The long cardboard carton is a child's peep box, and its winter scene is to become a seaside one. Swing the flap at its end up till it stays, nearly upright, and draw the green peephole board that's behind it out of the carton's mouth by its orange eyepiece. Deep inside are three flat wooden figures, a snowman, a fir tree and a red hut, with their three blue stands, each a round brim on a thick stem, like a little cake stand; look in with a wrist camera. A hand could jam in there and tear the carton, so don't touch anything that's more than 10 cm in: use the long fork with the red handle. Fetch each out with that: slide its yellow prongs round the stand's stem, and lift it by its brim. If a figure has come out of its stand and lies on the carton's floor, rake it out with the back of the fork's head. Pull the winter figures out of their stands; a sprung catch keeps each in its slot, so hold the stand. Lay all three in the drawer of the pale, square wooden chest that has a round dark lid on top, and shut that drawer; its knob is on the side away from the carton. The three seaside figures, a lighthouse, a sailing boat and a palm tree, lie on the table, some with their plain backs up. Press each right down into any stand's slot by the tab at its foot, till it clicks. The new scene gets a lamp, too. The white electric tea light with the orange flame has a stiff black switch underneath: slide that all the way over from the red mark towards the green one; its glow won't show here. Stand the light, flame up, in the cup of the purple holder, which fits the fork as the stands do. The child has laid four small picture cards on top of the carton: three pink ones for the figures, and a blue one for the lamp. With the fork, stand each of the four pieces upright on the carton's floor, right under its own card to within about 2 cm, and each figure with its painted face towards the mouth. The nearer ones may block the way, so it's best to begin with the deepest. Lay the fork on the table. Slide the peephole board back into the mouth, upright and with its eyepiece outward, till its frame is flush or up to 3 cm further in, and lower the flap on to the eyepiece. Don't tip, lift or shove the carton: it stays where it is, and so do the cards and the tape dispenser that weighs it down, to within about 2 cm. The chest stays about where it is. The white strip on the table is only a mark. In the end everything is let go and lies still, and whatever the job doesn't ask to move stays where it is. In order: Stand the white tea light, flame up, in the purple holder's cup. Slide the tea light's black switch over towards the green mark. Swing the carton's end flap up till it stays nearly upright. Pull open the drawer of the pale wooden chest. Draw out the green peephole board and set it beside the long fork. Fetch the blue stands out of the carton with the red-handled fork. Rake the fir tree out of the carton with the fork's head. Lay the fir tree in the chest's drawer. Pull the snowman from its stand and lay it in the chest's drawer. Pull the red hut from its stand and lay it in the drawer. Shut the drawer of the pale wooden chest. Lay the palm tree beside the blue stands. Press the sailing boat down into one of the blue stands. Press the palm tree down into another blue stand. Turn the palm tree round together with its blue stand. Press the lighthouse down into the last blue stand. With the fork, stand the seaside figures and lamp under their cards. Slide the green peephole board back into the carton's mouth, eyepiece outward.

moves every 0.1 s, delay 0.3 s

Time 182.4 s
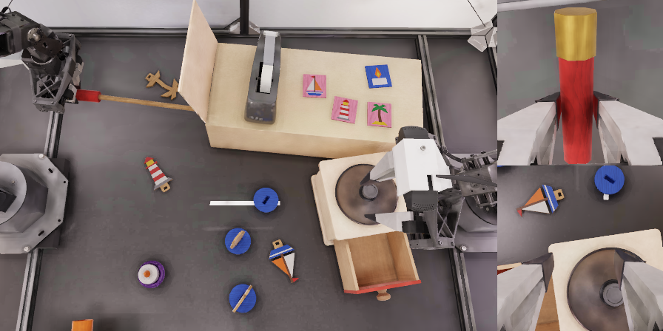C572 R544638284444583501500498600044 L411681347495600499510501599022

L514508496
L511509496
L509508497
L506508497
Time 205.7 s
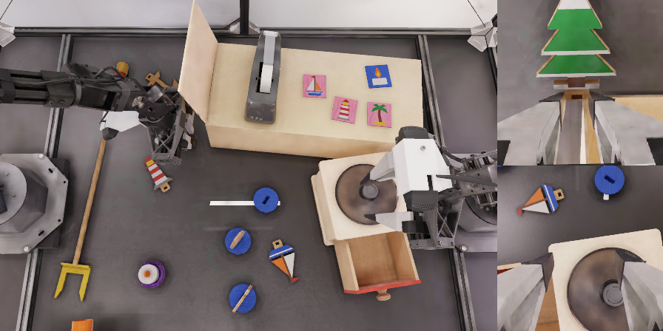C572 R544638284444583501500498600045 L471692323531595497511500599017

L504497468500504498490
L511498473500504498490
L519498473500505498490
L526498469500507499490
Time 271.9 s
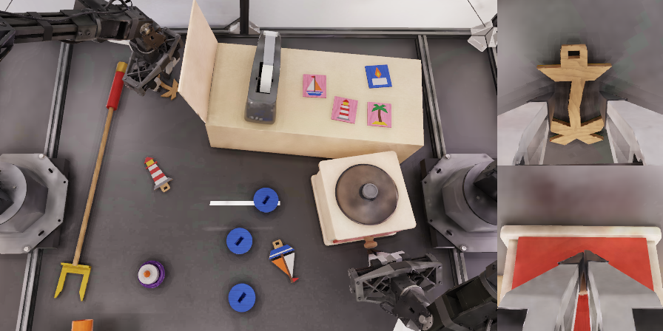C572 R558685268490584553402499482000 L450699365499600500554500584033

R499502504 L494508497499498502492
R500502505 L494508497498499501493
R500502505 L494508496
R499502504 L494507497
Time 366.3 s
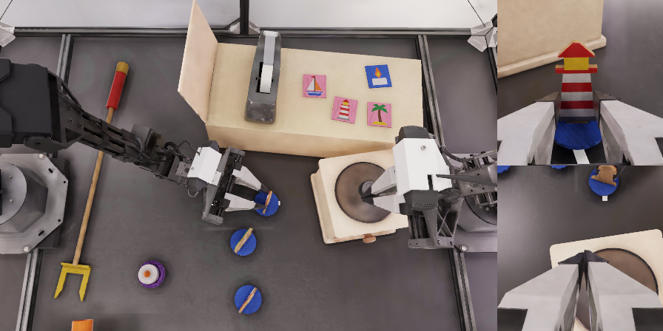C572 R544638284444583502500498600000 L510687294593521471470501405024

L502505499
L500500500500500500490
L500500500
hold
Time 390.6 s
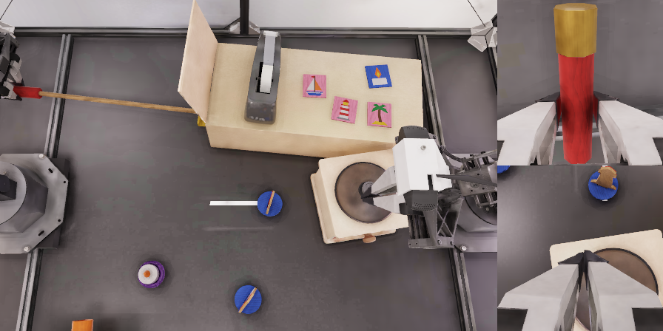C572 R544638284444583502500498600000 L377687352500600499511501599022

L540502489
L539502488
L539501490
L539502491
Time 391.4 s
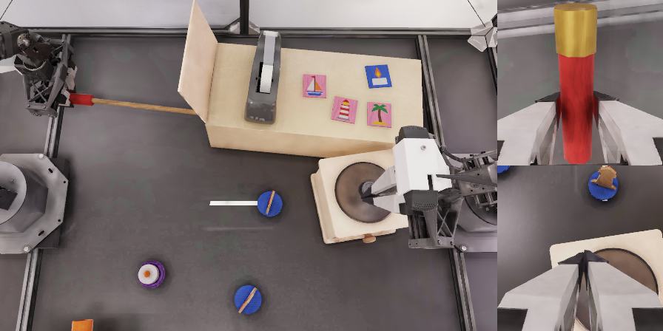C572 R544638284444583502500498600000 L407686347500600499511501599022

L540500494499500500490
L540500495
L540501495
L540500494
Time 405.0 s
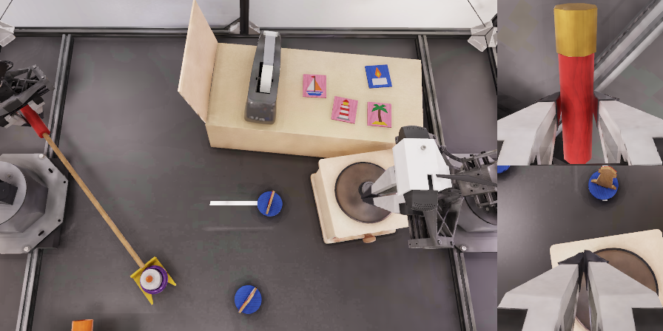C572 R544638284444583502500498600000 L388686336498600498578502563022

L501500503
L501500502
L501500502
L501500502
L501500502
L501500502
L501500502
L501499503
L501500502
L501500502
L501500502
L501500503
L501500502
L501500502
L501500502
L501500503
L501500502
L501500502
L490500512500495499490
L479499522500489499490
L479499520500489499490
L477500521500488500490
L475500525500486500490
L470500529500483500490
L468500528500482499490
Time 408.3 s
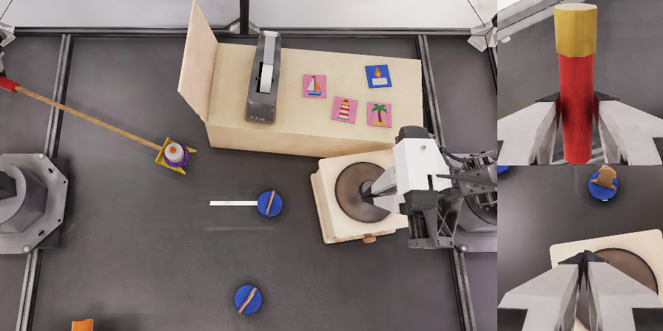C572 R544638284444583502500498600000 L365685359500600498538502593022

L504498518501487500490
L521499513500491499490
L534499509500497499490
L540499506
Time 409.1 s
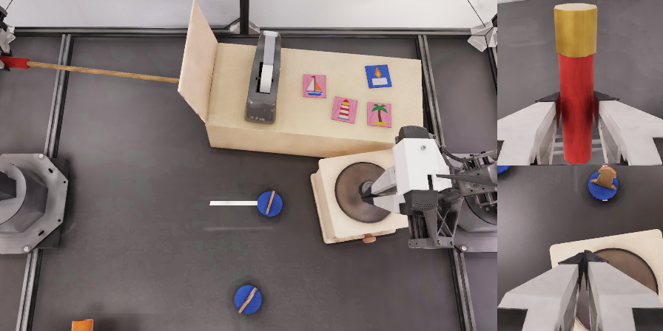C572 R544638284444583502500498600000 L371685369500600497511503599022

L542499497
L542499496
L543500495
L542499495
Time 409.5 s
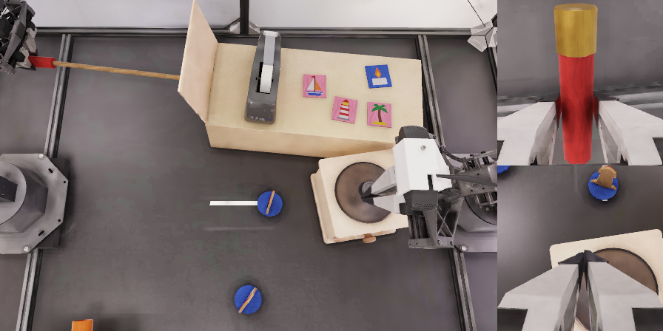C572 R544638284444583502500498600000 L385685369500600497511503599022

L542499496
L542499497
L543499499
L544500499
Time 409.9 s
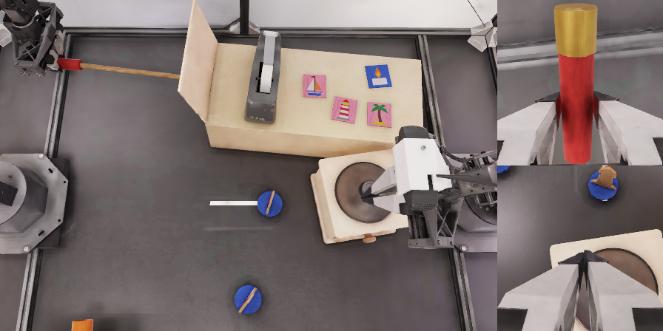C572 R544638284444583502500498600000 L399685367499600497511503599022

L543500499
L543499499
L543499499
L543499499
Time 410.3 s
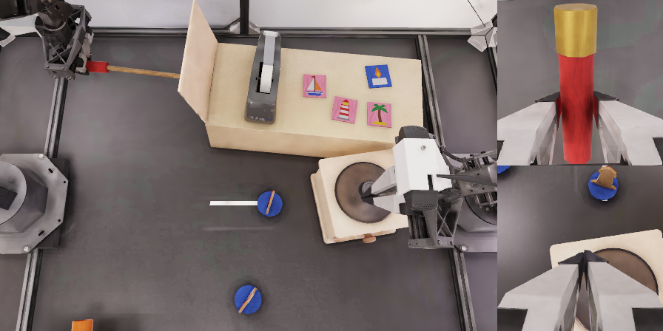C572 R544638284444583502500498600000 L414685366499600498511502599022

L544500499
L544499499
L542500499
L539499499
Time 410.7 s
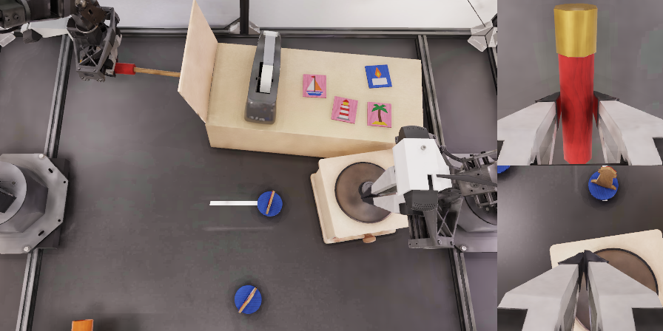C572 R544638284444583502500498600000 L428685365499600498511502599022

L534500499
L529500499
L525500499
L524499500
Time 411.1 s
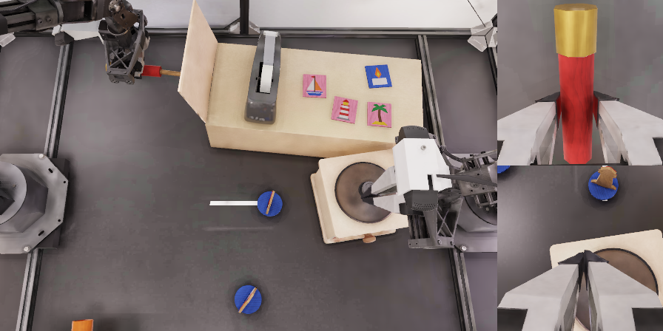C572 R544638284444583502500498600000 L442685364499600498511502599022

L525499500
L525500499
L517499500
L516499500
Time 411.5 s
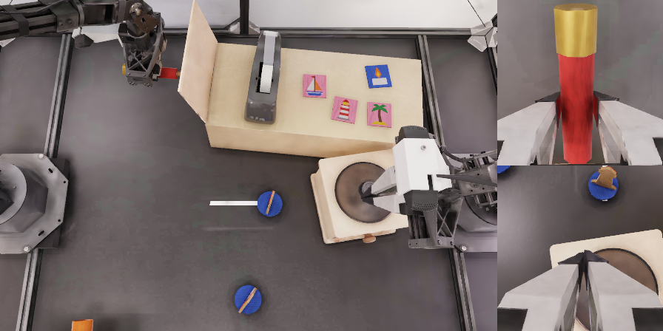C572 R544638284444583502500498600000 L450686363498600498511502599022

L515499501
L516499501
L513497500
L510498500
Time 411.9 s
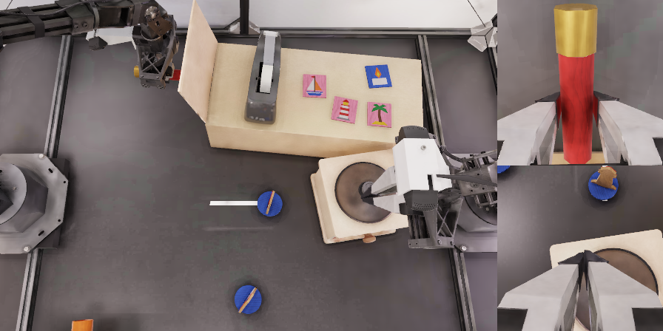C572 R544638284444583502500498600000 L456687362498600498511502599022

L509500500
L509500500501500500490
L507500501
L505502501501500501490
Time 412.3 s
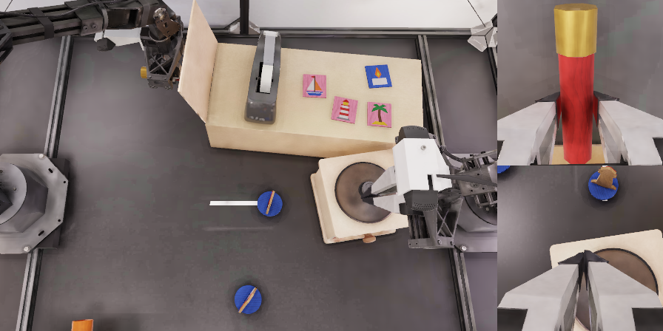C572 R544638284444583502500498600000 L459687362498600498512502599022

L503502502501500502490
L502502502
L502500502
L502499501
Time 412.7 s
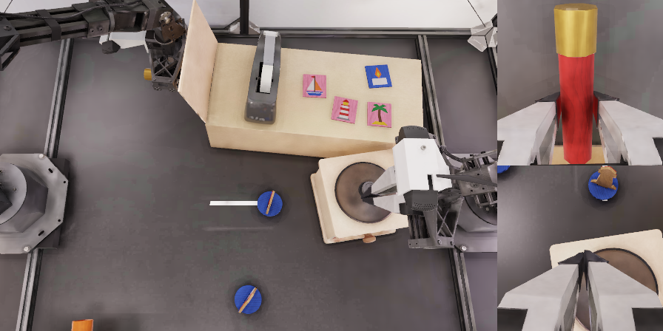C572 R544638284444583502500498600000 L460689362496600498511502599022

L502498502
L502497502
L502498502
L502498501
L502498500
L502498501
L502498501
L502498501
L502498501
L502498502
L502498502
L501498501
hold
L501498501
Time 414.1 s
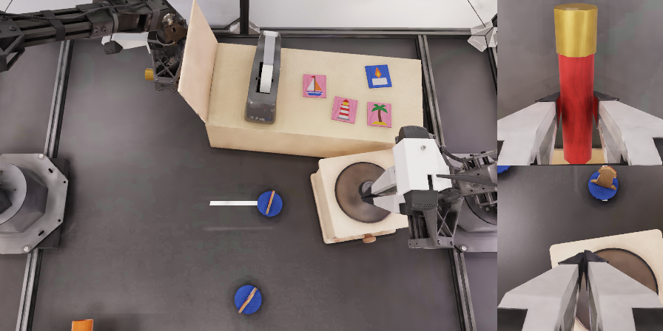C572 R544638284444583502500498600000 L461689362495600499511502599022

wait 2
L492499501
L485498502
L476498502
L472496504
L471496505
L472496504
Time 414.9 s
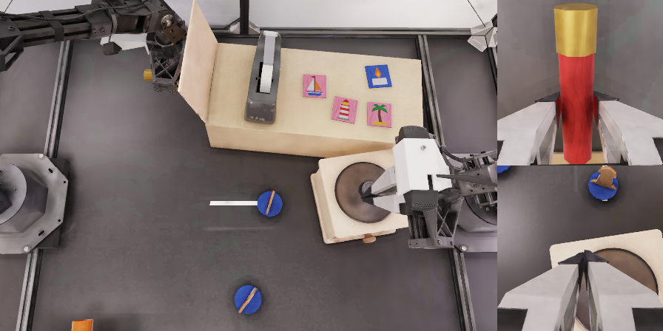C572 R544638284444583502500498600000 L460690362495600499511502599022

L467495504
L462494504
L456493505
L453494504500500501490
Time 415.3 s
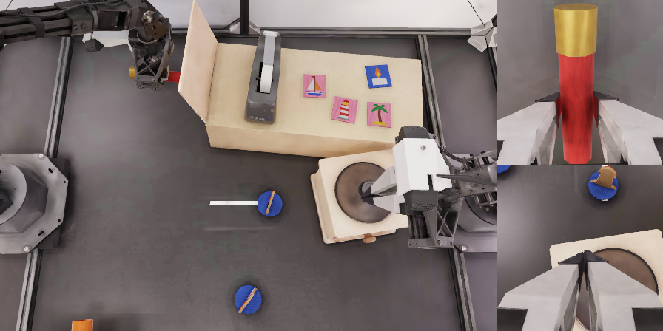C572 R544638284444583502500498600000 L450690363495600499511502599022

L467495503
L467497502
L463497501
L466498501
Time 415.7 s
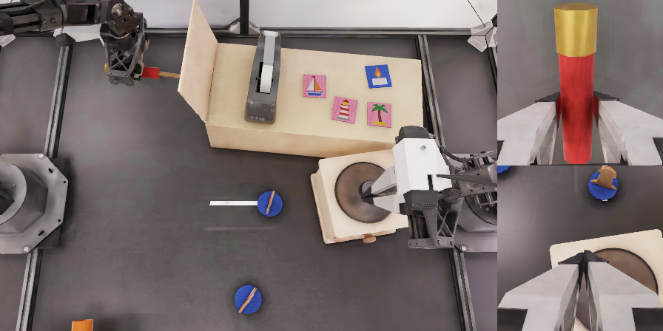C572 R544638284444583502500498600000 L439688365495600499512502599022

L463498503
L461498502
L466498501
L464498502
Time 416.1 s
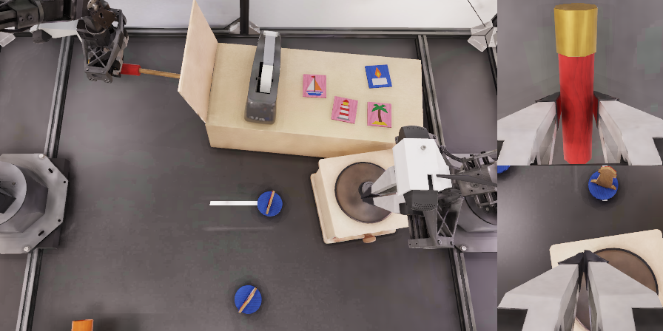C572 R544638284444583502500498600000 L427687366495600499512502599022

L462499501
L467499500
L464499500
L461499500
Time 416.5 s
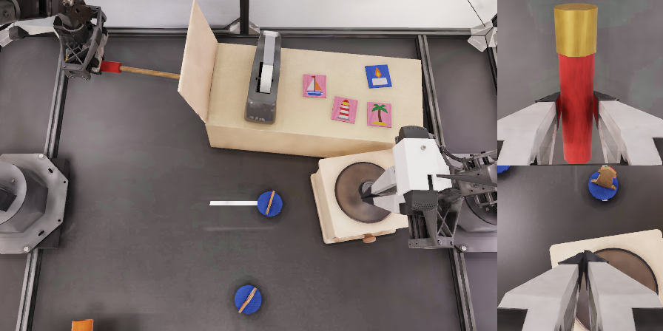C572 R544638284444583502500498600000 L416687368495600499512502599022

L467499500
L464499500
L463500499
L467500499
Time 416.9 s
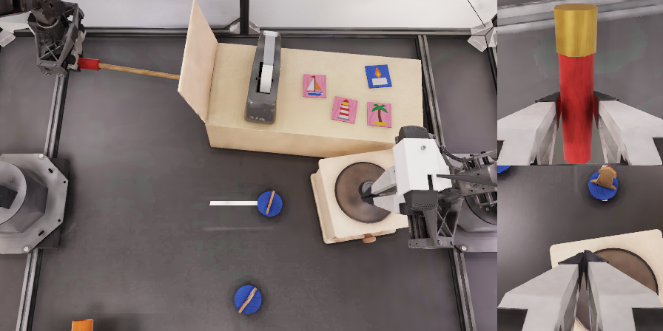C572 R544638284444583502500498600000 L405686369495600499512502599022

L465500500
L462499500
L467500499
L465499499
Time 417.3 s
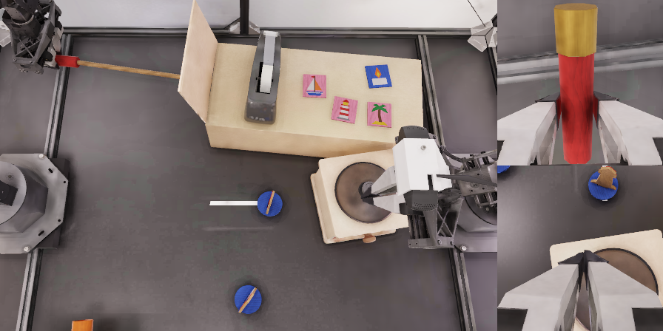C572 R544638284444583502500498600000 L395685370496600499512502599022

L463500499
L468500498
L466500499
L463500500
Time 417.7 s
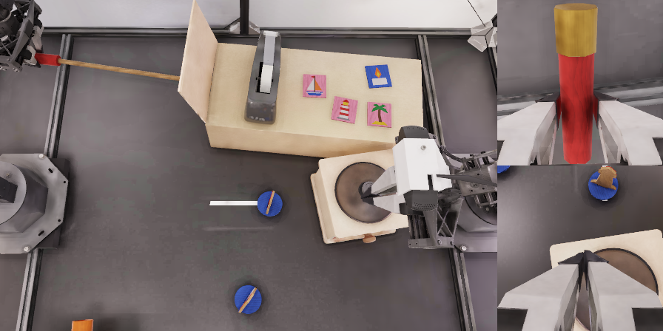C572 R544638284444583502500498600000 L383685371496600499513502599022

L468500501
L470501492500505500490
L473500486500513500490
L484500472500516500490
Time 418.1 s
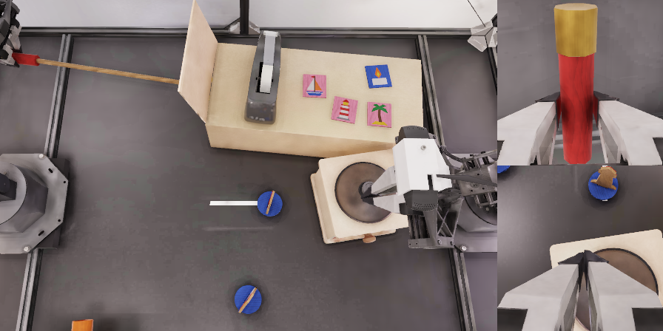C572 R544638284444583502500498600000 L372685371496600499512502599022

L497500462500517500490
L504501469500513500490
L515501472500508500490
L523501472499504500490
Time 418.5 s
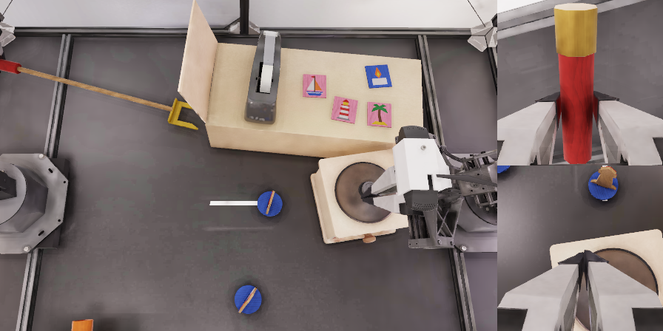C572 R544638284444583502500498600000 L364685366496600499528502596022

L531500469499504499490
L523501477499503500490
L524502477
L528503475
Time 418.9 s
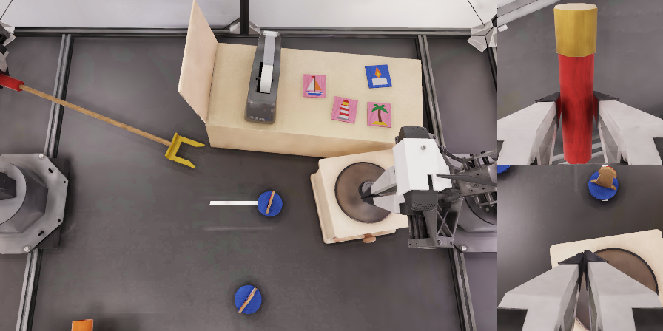C572 R544638284444583502500498600000 L368684358495600501536501593022

L534504471498500499490
L524504478
L521507478
L520508478498498500490
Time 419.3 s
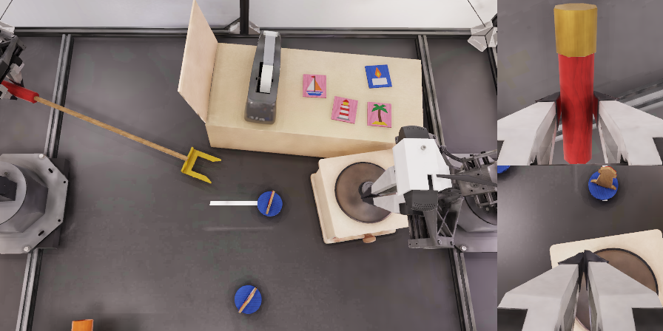C572 R544638284444583502500498600000 L377683351495600501537500593022

L522509477
L519509480
L514508483
L509507487
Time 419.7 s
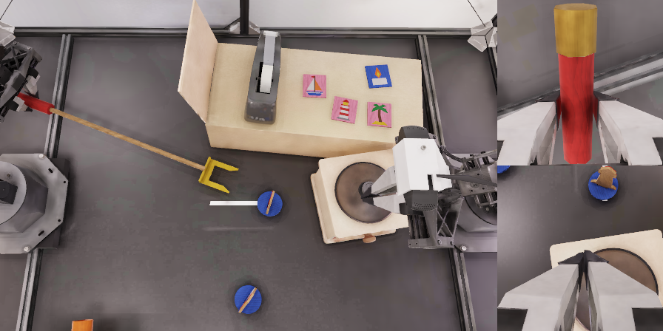C572 R544638284444583502500498600000 L387684344496600501536501593022

L506508489
L505509490
L505510491
L504510491
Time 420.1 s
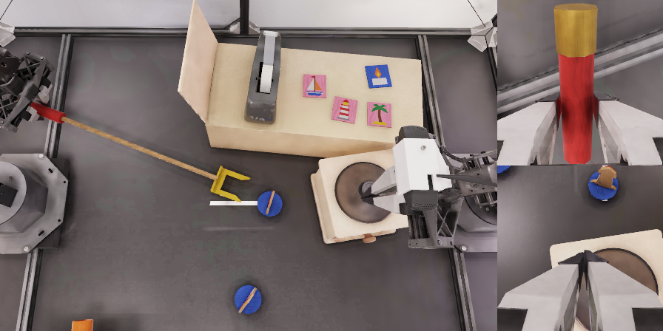C572 R544638284444583502500498600000 L393685340496600501536500593022

L504510491
L504510491
L503509492
L500508493
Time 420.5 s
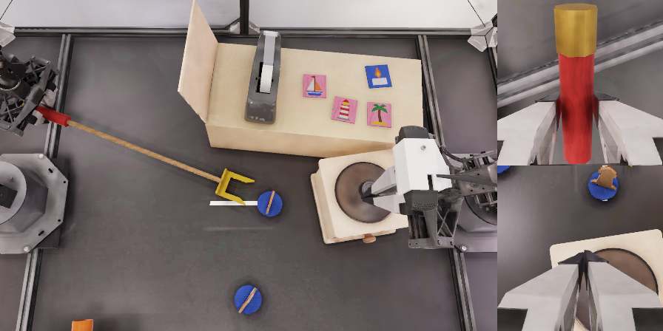C572 R544638284444583502500498600000 L395686339496600502536500593022

L498507493
L497506493
L498506494
L498506494
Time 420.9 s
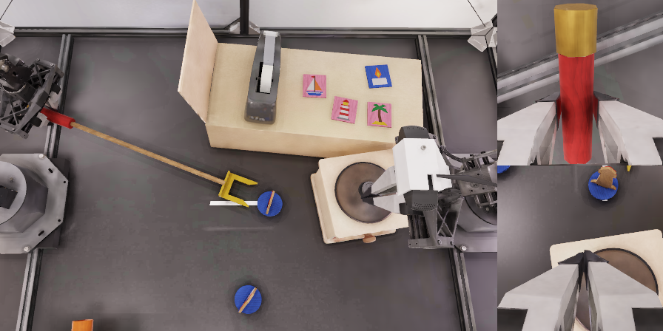C572 R544638284444583502500498600000 L396687338496600502537499593022

L498505494
L497505493
L497506493
L498505494
L498505494
L497505494
L498506494
L498505494
L498505494
L497505494
L497505494
L498505494
L498505495
L497505494
L498506494
L498505494
L498505495
L497505494
L498505494
L498505494
L503506492
L509507490498500502490
L514507488
L515507487
L515506486497501502490
L514506486497500502490
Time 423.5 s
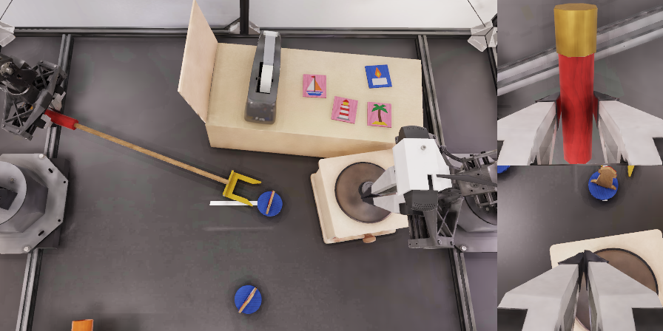C572 R544638284444583502500498600000 L399688337496600502535499594022

L515505488
L515504490
L516504490
L517503491
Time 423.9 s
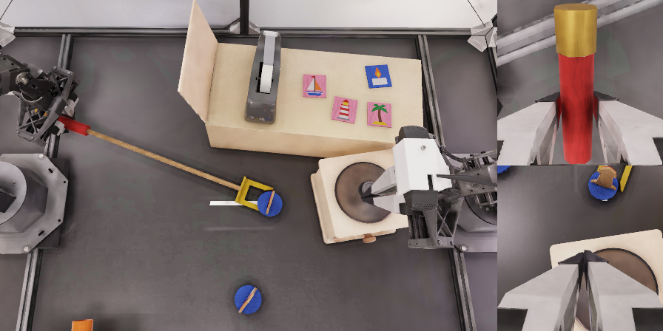C572 R544638284444583502500498600000 L405688334495600502535500594022

L510503494
L509502495
L509501495499500500490
L509501494
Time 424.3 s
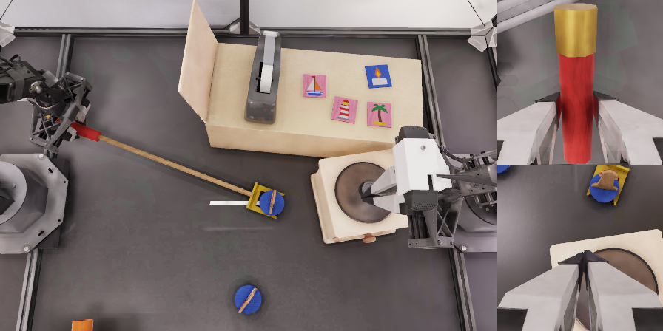C572 R544638284444583502500498600000 L411689331495600502536500593022

L507498495498501499490
L505496497498500498490
L504493497498500498490
L505492497498500498490
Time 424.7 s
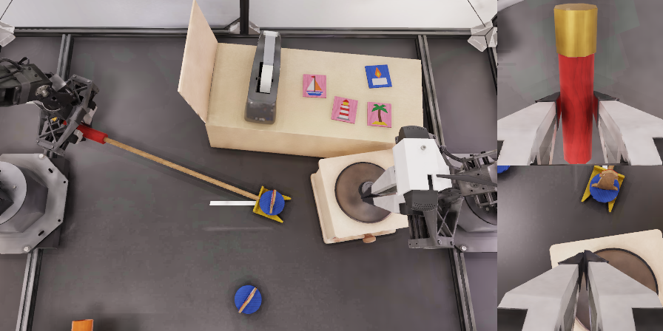C572 R544638284444583502500498600000 L414688330495600502536500593022

L503495498
L501498499
hold
hold
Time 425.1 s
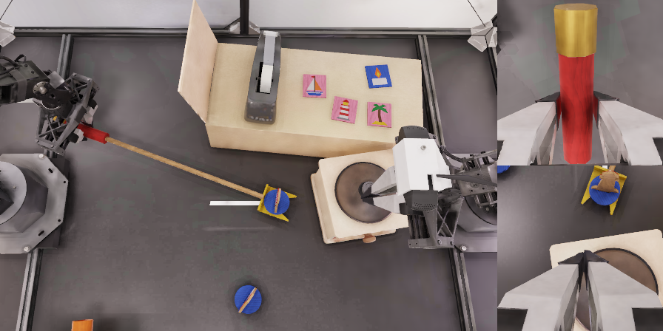C572 R544638284444583502500498600000 L416686329498600500535501594022

hold
hold
hold
hold
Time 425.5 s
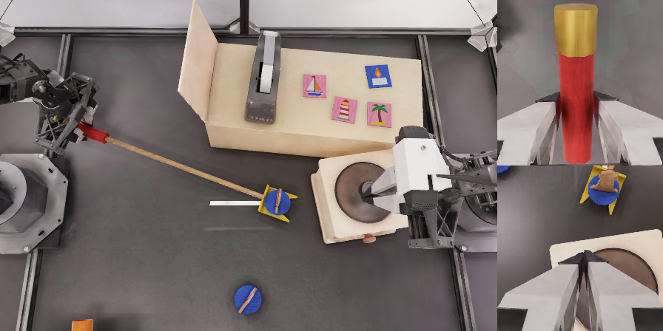C572 R544638284444583502500498600000 L416685329498600500536501593022

hold
hold
hold
hold
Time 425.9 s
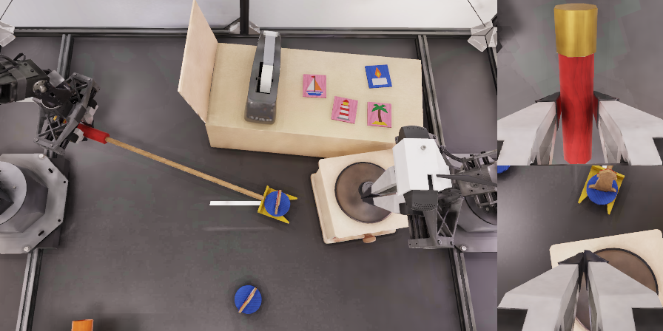C572 R544638284444583502500498600000 L416686328498600499536501593022

hold
L487500506
L473500513
L469501513
L465502511
L463503510
L466503508
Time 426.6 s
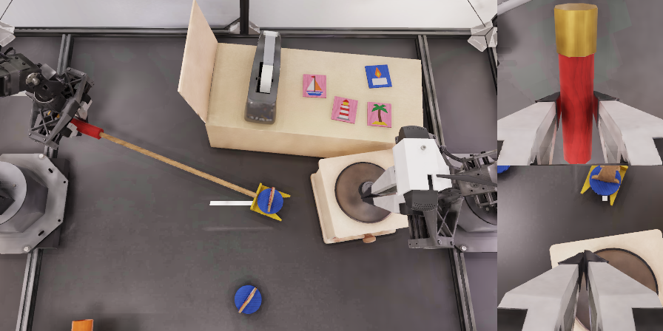C572 R544638284444583502500498600000 L411685332499600500537501593022

L465503508
L463503508
L466503508
L466503508
